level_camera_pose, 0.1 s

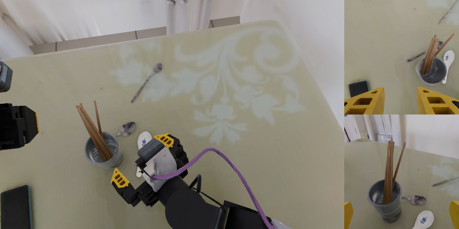R -67 482 119, -67 25 70, 73 6 68, 92. L -271 395 156, -3 89 45, 99 -2 11, 28. Camera 698, 0 92 40, 100 0 0
R483620280433525570573506568092 L432599289497589545599498511028

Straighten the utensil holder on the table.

R486626279435536567572499569093
